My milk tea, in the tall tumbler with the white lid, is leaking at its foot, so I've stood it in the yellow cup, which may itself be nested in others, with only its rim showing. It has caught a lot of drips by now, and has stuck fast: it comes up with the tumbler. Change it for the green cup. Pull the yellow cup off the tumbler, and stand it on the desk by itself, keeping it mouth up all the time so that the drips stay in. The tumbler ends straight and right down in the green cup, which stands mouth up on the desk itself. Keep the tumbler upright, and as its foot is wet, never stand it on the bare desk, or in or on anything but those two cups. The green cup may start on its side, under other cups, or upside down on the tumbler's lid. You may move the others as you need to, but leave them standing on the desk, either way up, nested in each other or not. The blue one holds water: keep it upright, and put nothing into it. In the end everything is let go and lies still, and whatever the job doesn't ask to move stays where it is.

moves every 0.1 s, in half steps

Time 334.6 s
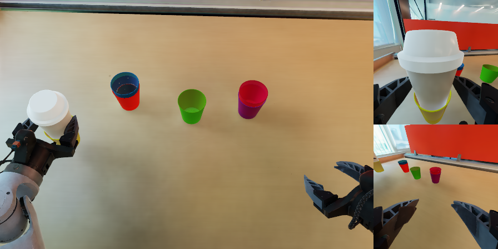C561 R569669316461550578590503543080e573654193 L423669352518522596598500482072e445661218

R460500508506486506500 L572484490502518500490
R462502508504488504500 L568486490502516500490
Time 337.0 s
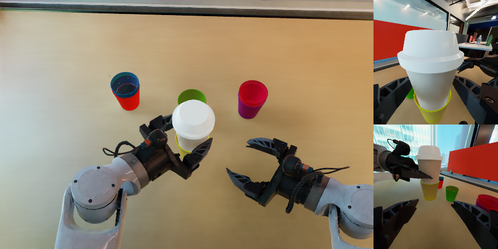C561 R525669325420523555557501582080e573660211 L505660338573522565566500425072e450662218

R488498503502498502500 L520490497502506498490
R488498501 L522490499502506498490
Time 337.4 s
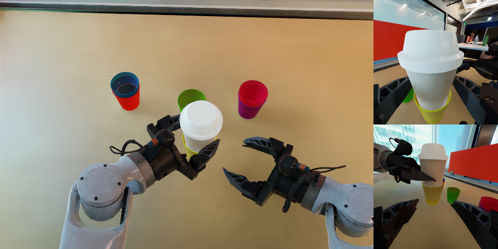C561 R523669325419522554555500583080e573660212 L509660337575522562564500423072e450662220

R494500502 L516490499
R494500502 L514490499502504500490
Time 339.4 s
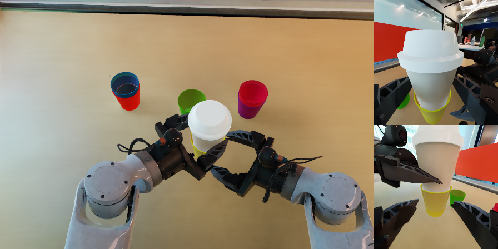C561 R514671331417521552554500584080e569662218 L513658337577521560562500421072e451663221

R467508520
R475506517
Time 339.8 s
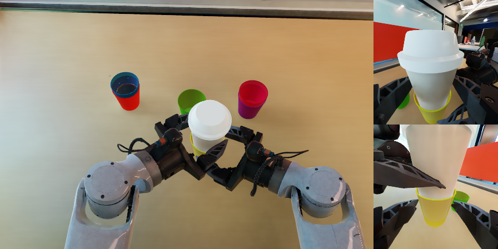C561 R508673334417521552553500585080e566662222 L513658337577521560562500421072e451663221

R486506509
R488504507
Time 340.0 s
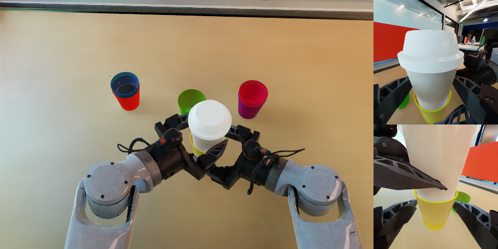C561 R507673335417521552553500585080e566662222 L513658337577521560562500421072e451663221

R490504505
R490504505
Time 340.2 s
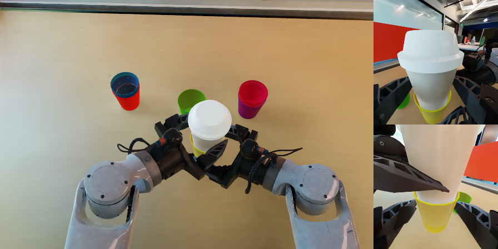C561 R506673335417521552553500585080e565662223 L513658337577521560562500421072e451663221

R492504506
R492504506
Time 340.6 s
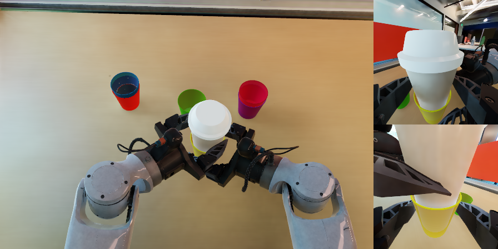C561 R505673336417521552553500585080e565662224 L513658337577521560562500421072e451663221

hold
hold
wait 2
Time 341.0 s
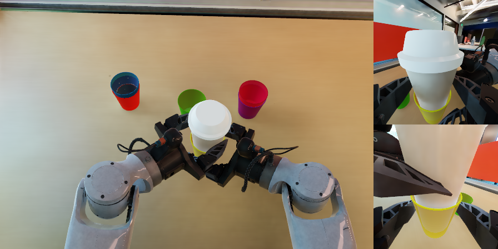C561 R505673336417521552553500585080e564662224 L513658337577521560562500421072e451663221

R500502500500500500460
R500502500500500500460
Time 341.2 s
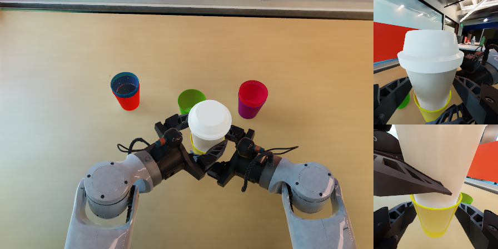C561 R505674336417521552553500585067e564662224 L513658337577521560562500421072e451663221

R500500500500500500460
R500500500500500500460
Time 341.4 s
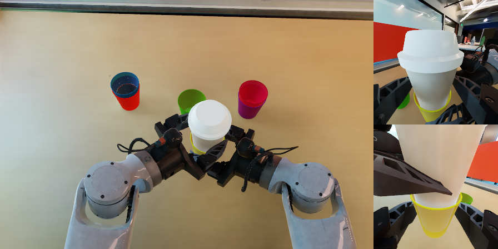C561 R505673336417521552553499585066e564662224 L513658337577521560562500421072e451663221

R500500500500500500460
R500506500
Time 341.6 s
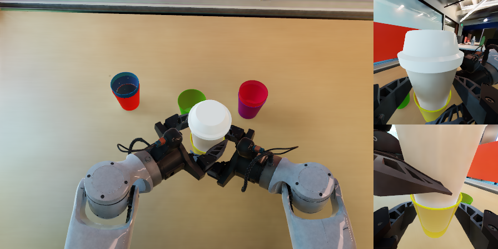C561 R505674336417520552553499585066e564662224 L512658337577521560562500421072e451663221

R500512500
R502522500
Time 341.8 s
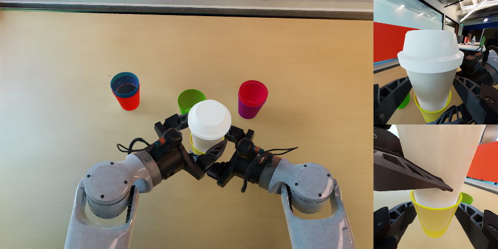C561 R505675336417520552553499585066e564662224 L512658337577521560562500421072e451663221

R502528500
R500534500
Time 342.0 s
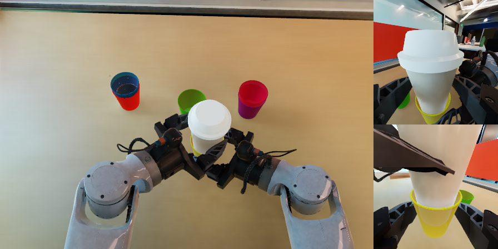C561 R505677336417520552553499585066e564662224 L512658337577521560562500421072e451663221

R500540500
R500544498
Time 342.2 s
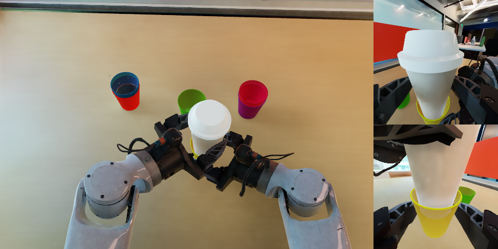C561 R505681336417520552553499585066e564662224 L512658337577521560562500421072e451663221

R500540500
R500534500
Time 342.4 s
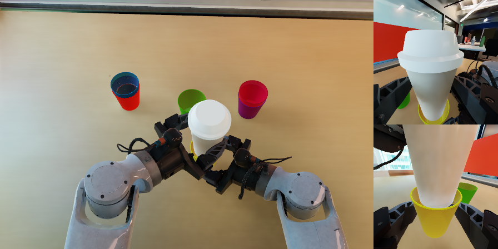C561 R505686336417521552553500585066e564662224 L512658337577521560562500421072e451663221

R500520502
R500514502
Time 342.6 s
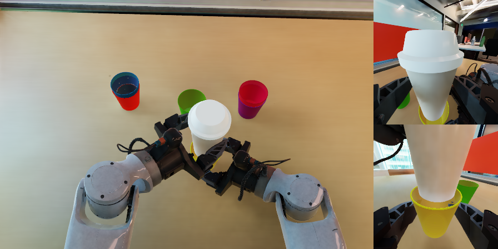C561 R505689336417521552553500585066e564662224 L512658337577521560562500421072e451663221

R500512502
R500514502
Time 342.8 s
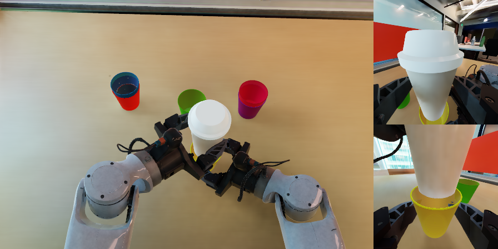C561 R505690336417521552553500585066e564663225 L512658337577521560562500421072e451663221

R500512502
R500508502
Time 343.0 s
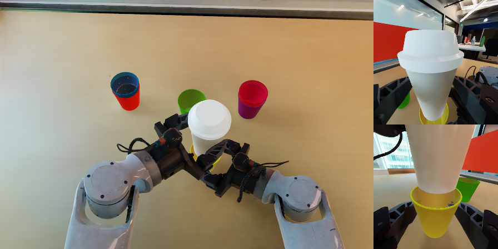C561 R505691336417521552553500585066e564662225 L512658337577521560562500421072e451663221

R500508502
R500508502
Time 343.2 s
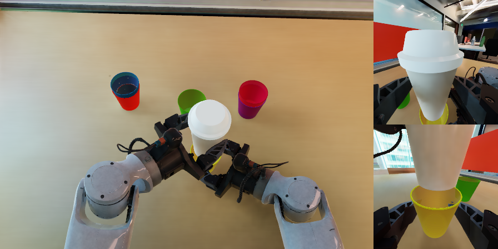C561 R505692336417521552553500585066e564662225 L512658337577521560562500421072e451663221

R500508502
R498504502
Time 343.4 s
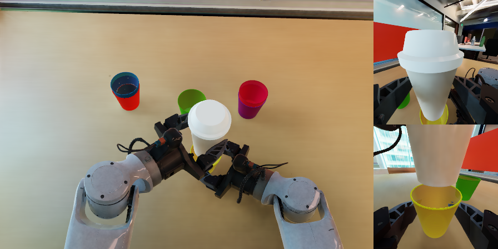C561 R505693336417521552553500585066e563662225 L512658337577521560562500421072e451663221

hold
R500496502
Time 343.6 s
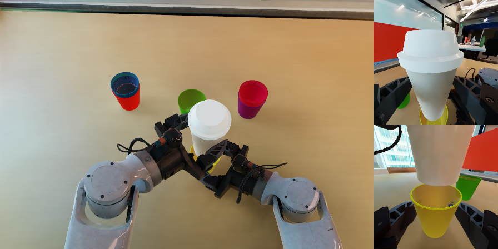C561 R505694336417521552553500585066e563663225 L512658337577521560562500421072e451663221

R500496502
R500496502
hold
R500498502500500500514
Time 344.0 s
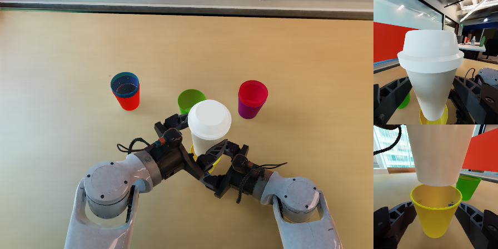C561 R505693336417521552553500585067e563663225 L512658337577521560562500421072e451663221

R500498502500500500513
R500498500500500500511
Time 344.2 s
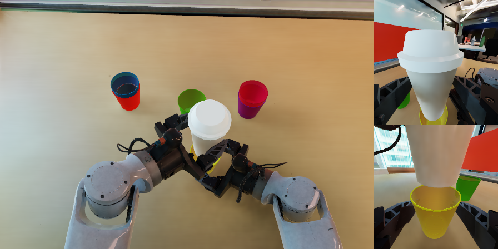C561 R505693336417521552553500585077e563662226 L512658337577521560562500421072e451663221

R500500500
hold
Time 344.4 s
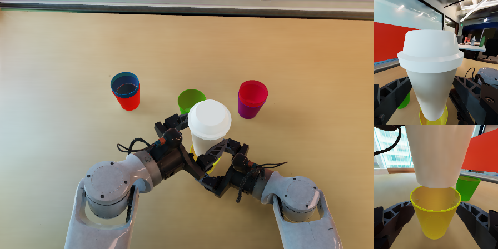C561 R505693336417521552553499585078e563662225 L512658337577521560562500421072e451663221

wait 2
R510498493 L497500516
R519496487 L494500532
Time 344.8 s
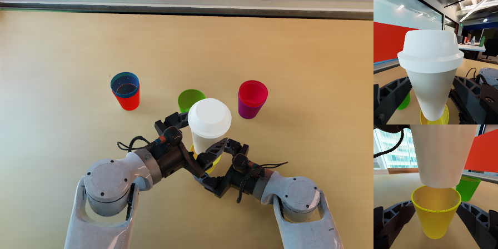C561 R505693336417520552553500585078e563662225 L513658338577520560561500421072e451663222

R537494478 L489500555498500502490
R547494473 L484502569
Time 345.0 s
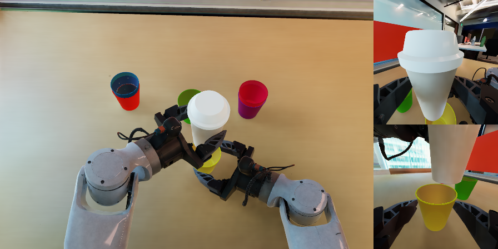C561 R509692333417520552553500585078e565662223 L512658344577521560561500421072e451663228

R541496478 L483500559
R541492476 L483500557
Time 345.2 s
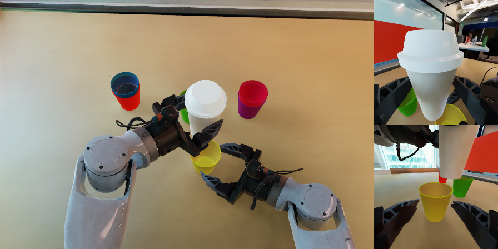C561 R513691331417520552553500585078e567662220 L511658350577521560561500421072e451662235

R546484471498502498500 L484500565
R547486473 L482500565
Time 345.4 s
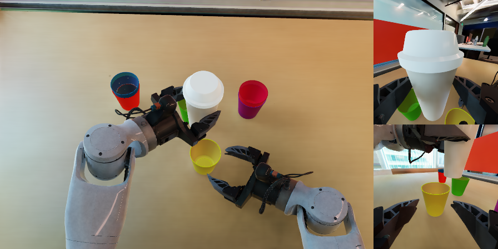C561 R516689329417521552553500585078e569662218 L510658355577521560561500421072e451662239

R533476480498504494500 L483500559
R523468487496504492500 L483502555
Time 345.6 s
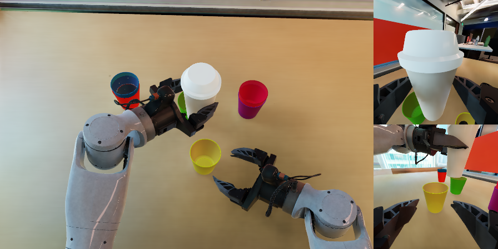C561 R520686327419524553555501584078e571661214 L508658362577521560561500421072e450660245

R517464489498504494500 L485500551
R518474491498504494500 L486500543
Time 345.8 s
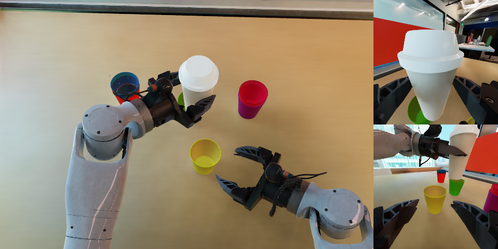C561 R521683326419525554556500583078e571661213 L507658366577521560561500421072e450659249

R512486493 L489500525
R506488498500502496500 L491500521
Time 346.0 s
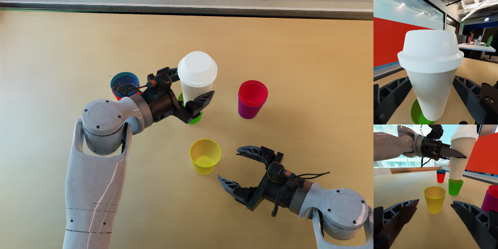C561 R522682325420527554556500583078e572661212 L507658368577521560561500421072e450658251

R504488500 L491500521
R504486500498502496500 L491500521
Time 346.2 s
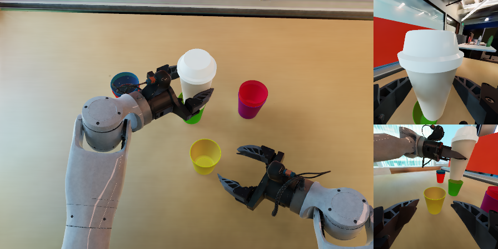C561 R522680325421528554557500582078e572660211 L506658371577521560561500421072e450658254

R504490500 L493500518
R504490500 L493500514
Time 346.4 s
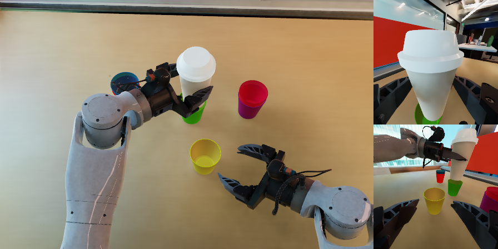C561 R522679325421529555557500582078e572660211 L506658372577521560561500421072e450657255

R504494500500502498500 L493500512
R504494500 L493502512
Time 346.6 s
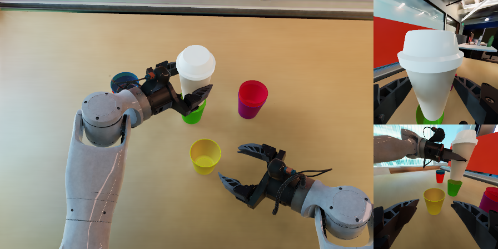C561 R522678325422529555558500582078e572660211 L506658373577521560561500421072e450657256

R504494498498502498500 L493502512
R504494500 L493500512
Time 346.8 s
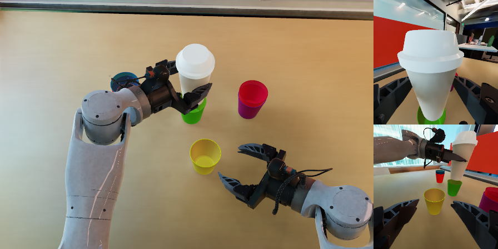C561 R522678325422530555558501582078e572660211 L506658374577521560561500421072e450656257

R502496500 L494500508
L496500504
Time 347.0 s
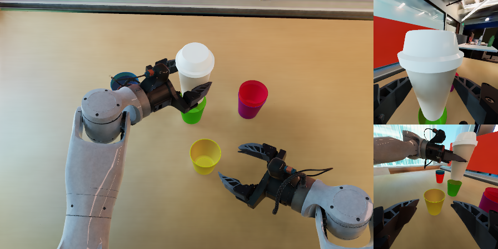C561 R522677325422530555558501581078e572660211 L505658375577521560561500421072e450656257

L496500502
L496500502
L496500502
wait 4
L498518500498502502490
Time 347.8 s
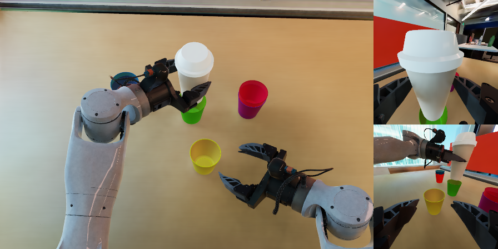C561 R522677325422530555558501581078e572660211 L505658375577522560561500421072e450656257

L498536498
L502556498
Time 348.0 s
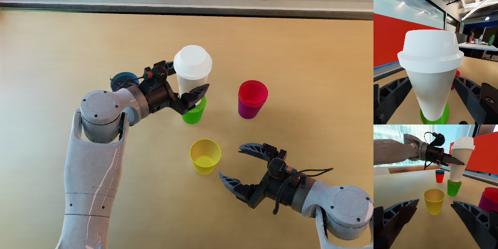C561 R522677325422530555558501581078e572660211 L504662375577522559561500421072e450656258

L504562498
L504558496
